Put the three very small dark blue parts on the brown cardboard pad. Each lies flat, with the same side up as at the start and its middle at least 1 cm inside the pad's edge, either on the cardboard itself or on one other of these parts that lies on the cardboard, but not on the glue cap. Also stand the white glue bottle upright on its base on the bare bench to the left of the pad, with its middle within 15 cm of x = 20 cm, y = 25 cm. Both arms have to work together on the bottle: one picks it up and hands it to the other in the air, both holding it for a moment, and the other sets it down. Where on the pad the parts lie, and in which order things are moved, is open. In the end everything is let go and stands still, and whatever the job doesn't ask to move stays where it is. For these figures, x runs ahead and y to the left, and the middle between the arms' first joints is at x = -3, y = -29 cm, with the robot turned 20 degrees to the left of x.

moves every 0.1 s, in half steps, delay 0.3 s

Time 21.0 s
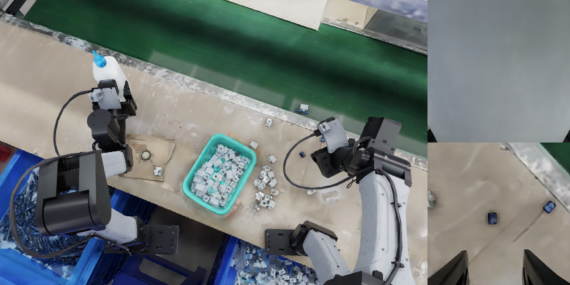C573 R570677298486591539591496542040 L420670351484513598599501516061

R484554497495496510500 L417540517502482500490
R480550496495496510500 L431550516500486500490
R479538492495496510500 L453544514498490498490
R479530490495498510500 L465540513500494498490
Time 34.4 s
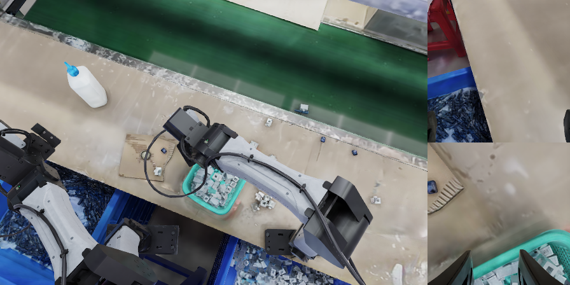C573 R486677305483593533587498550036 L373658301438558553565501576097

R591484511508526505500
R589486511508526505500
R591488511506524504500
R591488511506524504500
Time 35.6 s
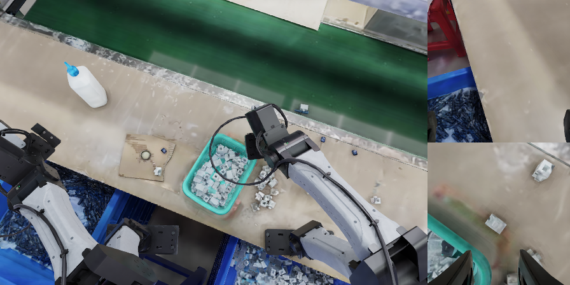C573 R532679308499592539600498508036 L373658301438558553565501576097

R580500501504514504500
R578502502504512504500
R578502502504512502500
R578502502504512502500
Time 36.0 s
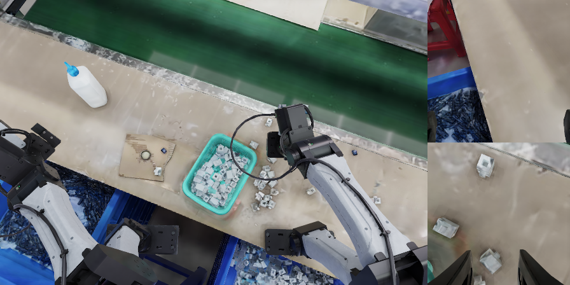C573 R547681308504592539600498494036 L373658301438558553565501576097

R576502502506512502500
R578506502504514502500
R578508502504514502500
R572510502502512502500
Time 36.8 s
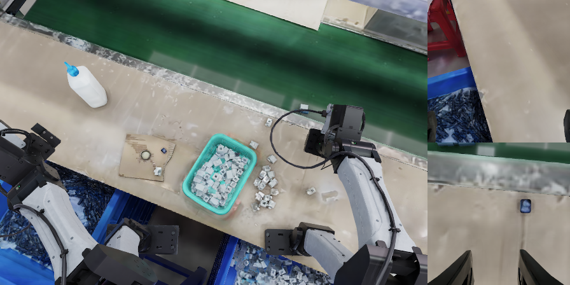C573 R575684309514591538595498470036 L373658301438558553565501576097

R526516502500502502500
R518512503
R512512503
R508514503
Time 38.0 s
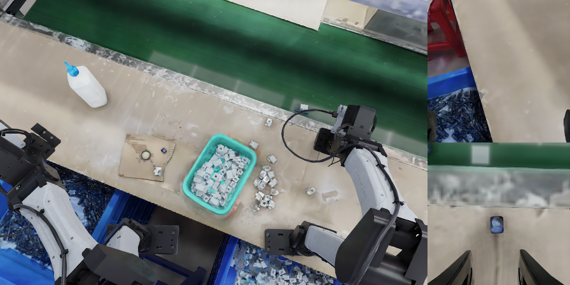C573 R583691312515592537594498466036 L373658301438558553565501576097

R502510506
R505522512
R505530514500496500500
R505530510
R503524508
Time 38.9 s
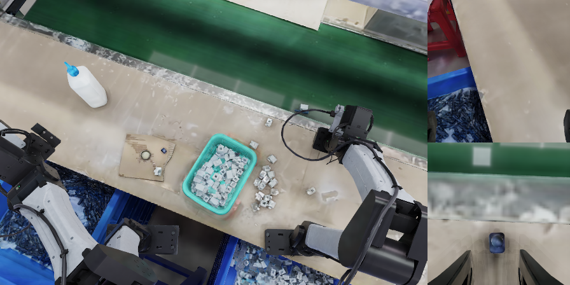C573 R584697315515591538594499467036 L373658301438558553565501576097

R503516508
R502512506
R500508502
hold
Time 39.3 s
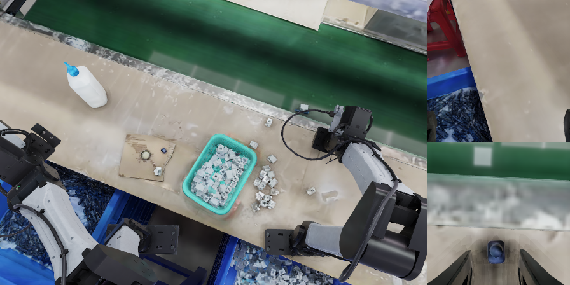C573 R585699316514591539595499468036 L373658301438558553565501576097

hold
hold
hold
R500500500500498500464
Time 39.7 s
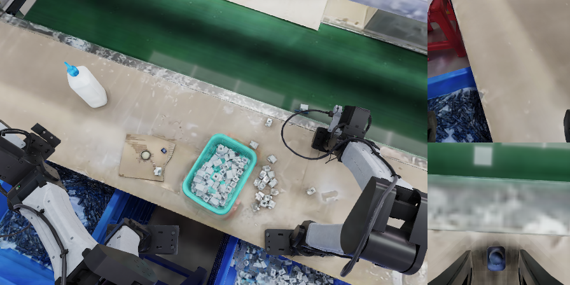C573 R585700316513591538595499469036 L373658301438558553565501576097

R500500500500498500464
R500500500500500500488
R500500500500500500489
R500500500500500500489
hold
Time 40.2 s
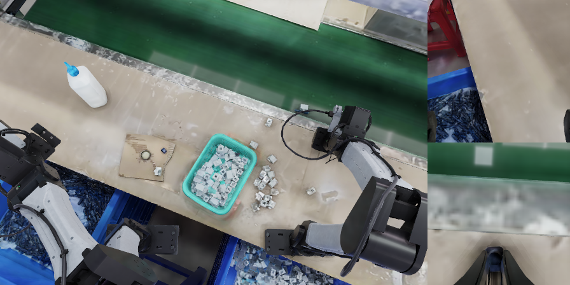C573 R585700316513591539595500469012 L373658301438558553565501576098

R500482500
R500464500
R490436501502498500490
R485410509506496498490
R468398523514490495490
R452402526516486495490
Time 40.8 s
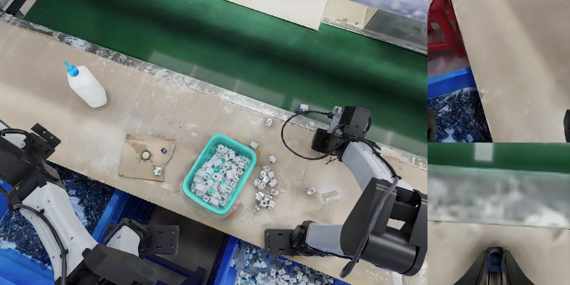C573 R584700312511594533595500469012 L373658301438558553565501576098

R433424515514482495490
R427440510512484497490
R422448506510484497490
R422454500508486497490
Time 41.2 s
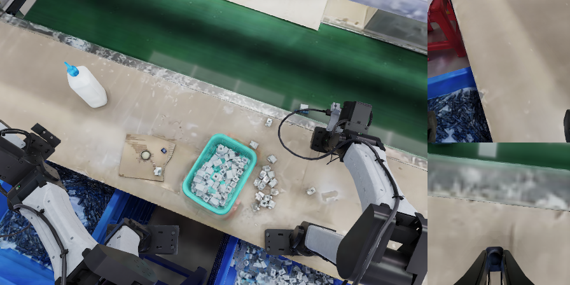C573 R576689312508593536597500477012 L373658301438558553565501576098

R424458498508486497490
R425458496508488497490
R425460494508488497490
R423460496508488497490
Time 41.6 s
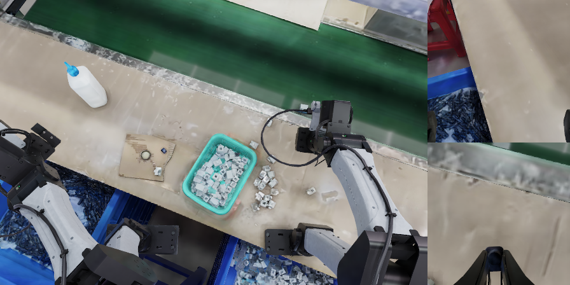C573 R562685312503593538600501491012 L373658301438558553565501576098

R424458498508488497490
R424456500510488497490
R422450504512488499490
R422450504512490499490
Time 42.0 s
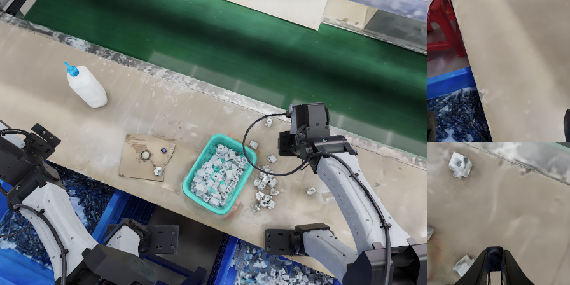C573 R548684308498593536600501503012 L373658301438558553565501576098

R422452504512490499490
R420456502510490499490
R420462501508488499490
R420466501508488499490
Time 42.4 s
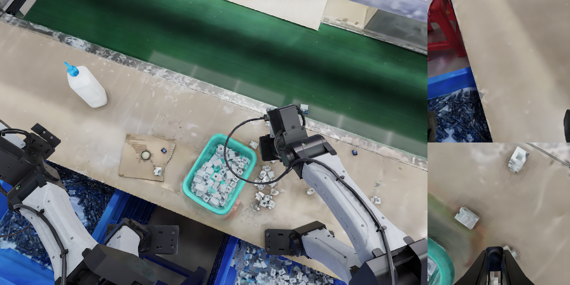C573 R534680306494593537599500515012 L373658301438558553565501576098

R420466501508488499490
R418466501508488499490
R418466499508488501490
R416468499508488501490
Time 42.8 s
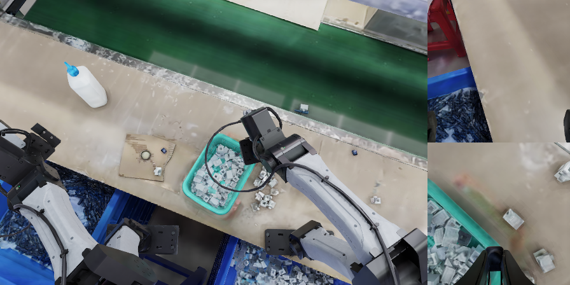C573 R520678304490592537597500526012 L373658301438558553565501576098

R416468499506486502490
R416470499506486500490
R413470497506486500490
R411470495508486501490
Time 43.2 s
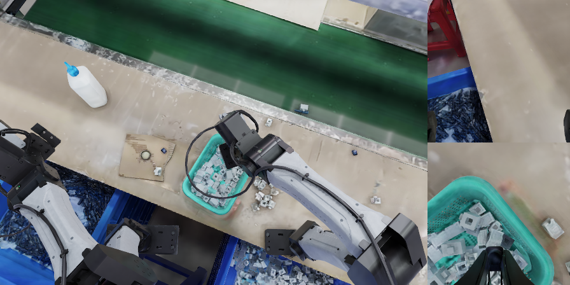C573 R506677302486592536593500536012 L373658301438558553565501576098

R411470495508486501490
R413472495506486502490
R411472495506484502490
R411474493506484502490
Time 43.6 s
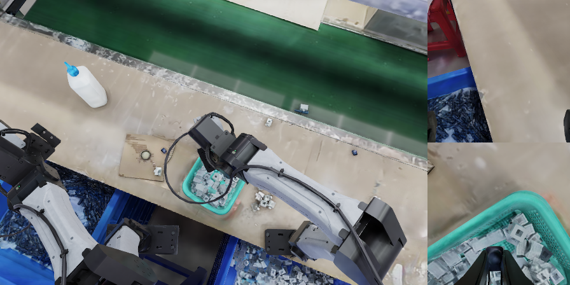C573 R493676301483592534589500546012 L373658301438558553565501576098

R409474491506482502490
R409476491506482502490
R409476491506480502490
R409478487506480502490
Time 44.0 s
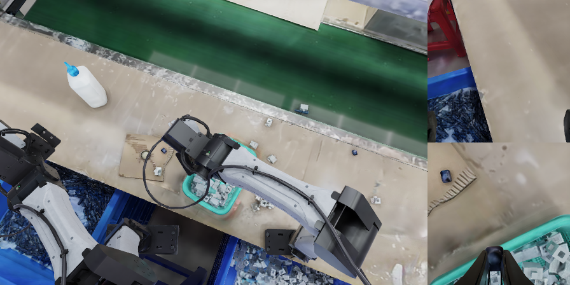C573 R479675299479592532584500554012 L373658301438558553565501576098

R407478486506478502490
R407480486504478502490
R407484486504476502490
R406490484502476504490
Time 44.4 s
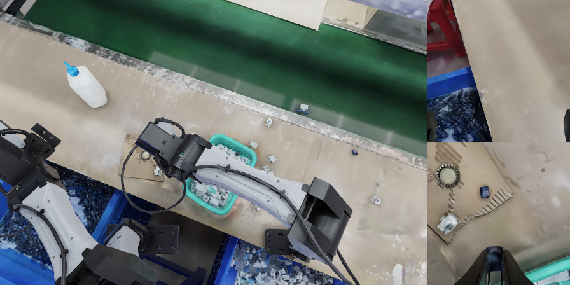C573 R464674297476592530577500564012 L373658301438558553565501576098

R408502481502476504490
R410510479502476502490
R420526480502478502490
R426536480502480502490
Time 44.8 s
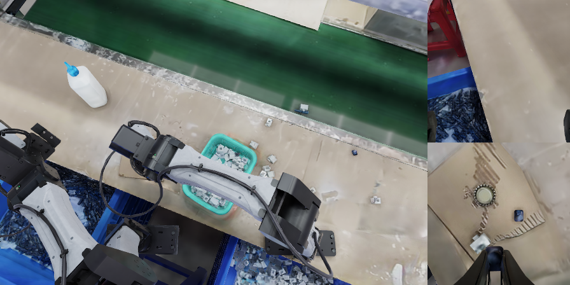C573 R451675296472592528571500571012 L373658301438558553565501576098

R437548485502484504490
R445548488502488504490
R461530489502492504490
R471526490502494502490
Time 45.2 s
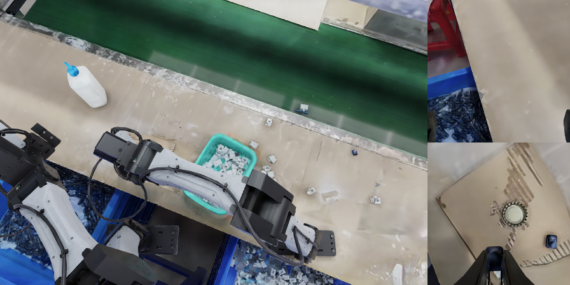C573 R439684294470592525563500578012 L373658301438558553565501576098

R475522490504494504490
R481528489502494502490
R489534485
R495534484500496496490
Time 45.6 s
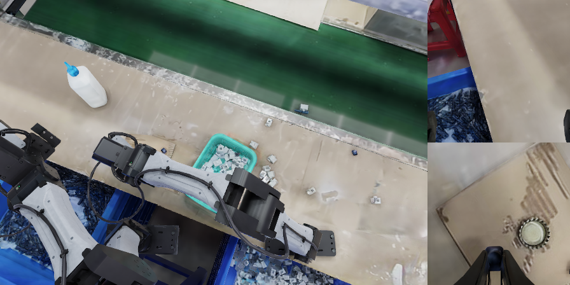C573 R435690294467591525561500579012 L373658301438558553565501576098

R495530484
R495526484
R495526484
R495528484
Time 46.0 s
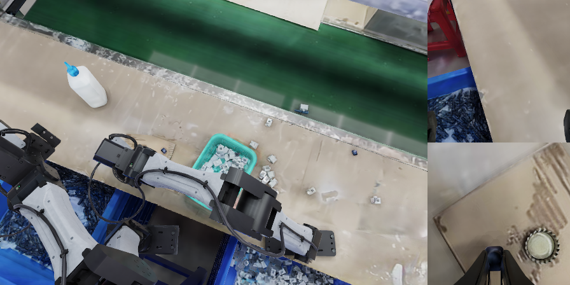C573 R434694294467591525560500580012 L373658301438558553565501576098

R497528486
R497522484
R497516484
R495510486
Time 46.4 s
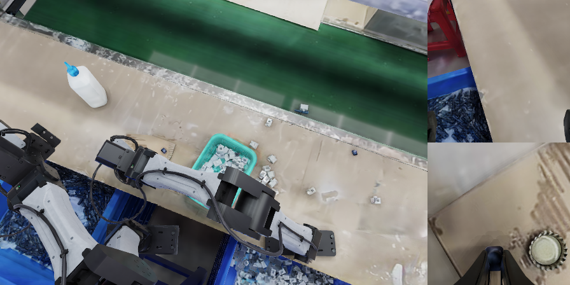C573 R434697294467591525560500580012 L373658301438558553565501576098

R495508486
R495508486
R495506488
R497504492
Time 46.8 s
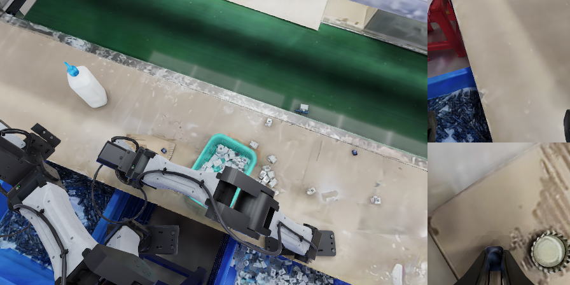C573 R434698294467591525560500580012 L373658301438558553565501576098

hold
hold
hold
R500500502500500500514
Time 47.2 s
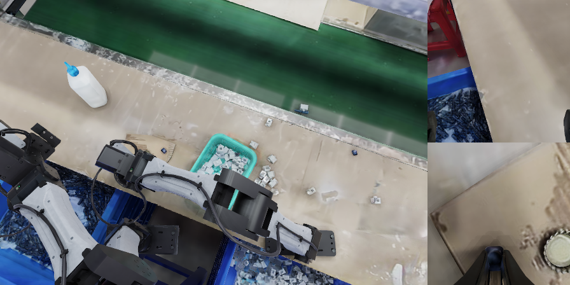C573 R433699292468592524559500581012 L373658301438558553565501576098

R500498502500500500513
R500498502500500500510
hold
R500478502
R502460500
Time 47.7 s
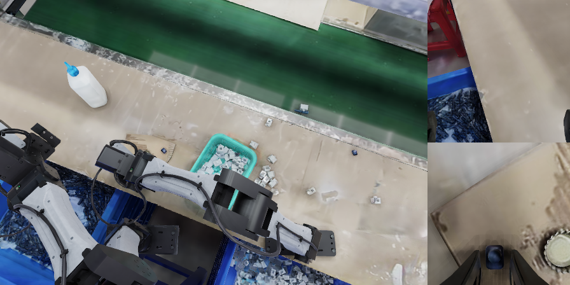C573 R433699292468592524559500581024 L373658301438558553565501576098

R506430502502502502507
R502398506505502508507
R511376509505504512507
R517354515507506515500
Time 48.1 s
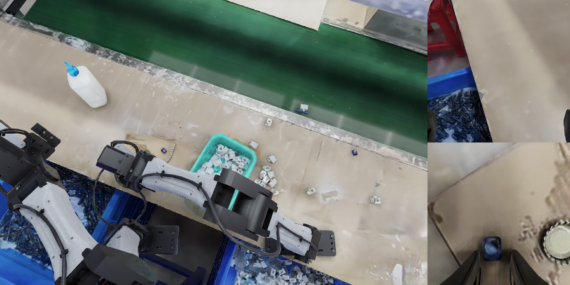C573 R436700291472593522559499581027 L373658301438558553565501576098

R532354519510508519500
R548370522510510519500
R574404524507514513500
R588436523505516508500
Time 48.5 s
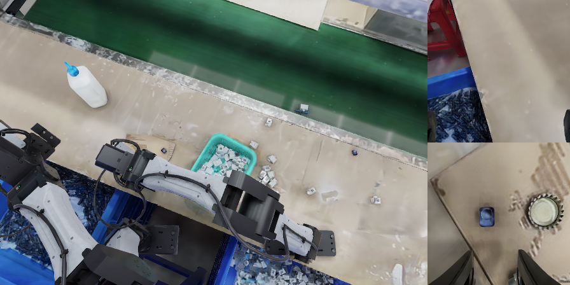C573 R440689289473594522559498581034 L373658301438558553565501576098

R592458521502516506500
R590464519504514506500
R590462519505516508500
R590460519505514508500
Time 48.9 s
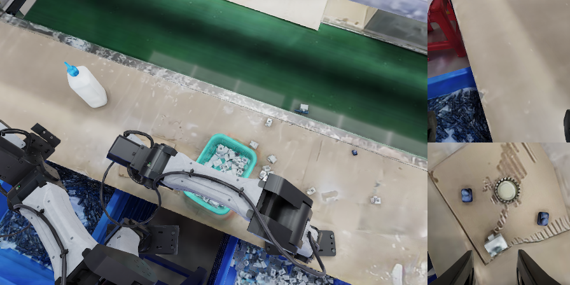C573 R453681291472593524563499577034 L373658301438558553565501576098

R590462519507514509500
R588466519507514509500
R590468517505514508500
R587470515504512506500
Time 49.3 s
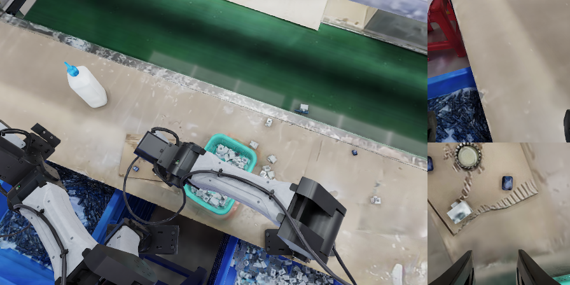C573 R466681293474593526568499573034 L373658301438558553565501576098

R587472515505512508500
R585474513505510508500
R585476511505510508500
R585476511505510508500
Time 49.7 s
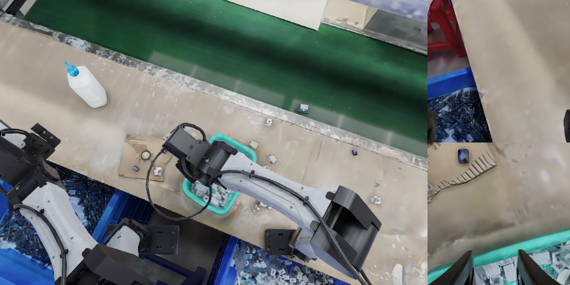C573 R483680295476593529574498567034 L373658301438558553565501576098

R585478509503510508500
R585480509503508508500
R585482505502508506500
R585486503502508506500
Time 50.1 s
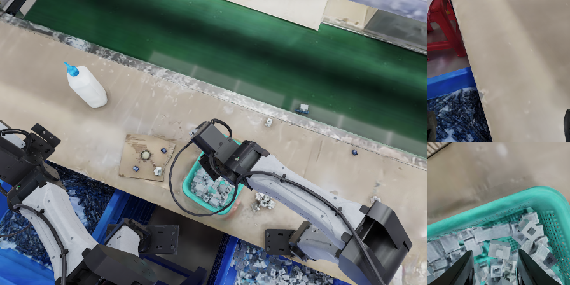C573 R498679298478592532579498561034 L373658301438558553565501576098

R586486501502506504500
R588488499502506504500
R586490499502506504500
R584490497502506504500
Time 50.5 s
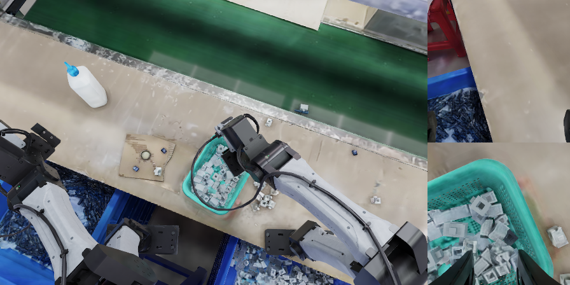C573 R513678300480592534583498555034 L373658301438558553565501576098

R582492495502504504500
R582492495502504504500
R580494496502502504500
R580496494502502504500
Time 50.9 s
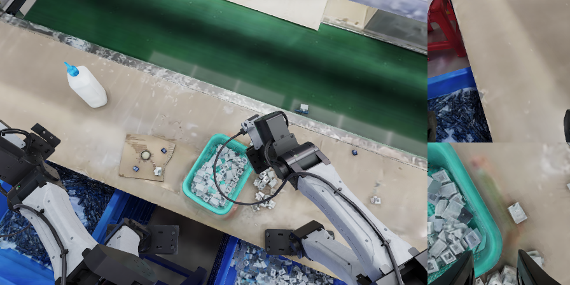C573 R528679301482592535587498549034 L373658301438558553565501576098

R578496492502502504500
R578494492502502506500
R576494494504500506500
R574496494504500504500
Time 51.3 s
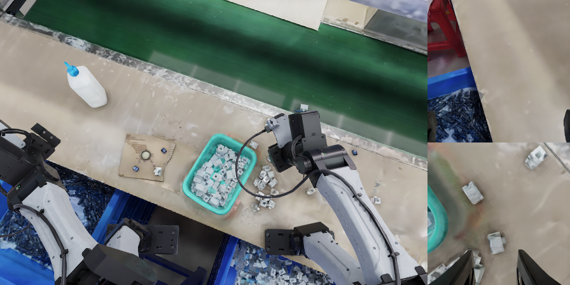C573 R544679301485592536591498542034 L373658301438558553565501576098

R572498492504500504500
R573502490502500504500
R574504492502500504500
R574502494502500504500
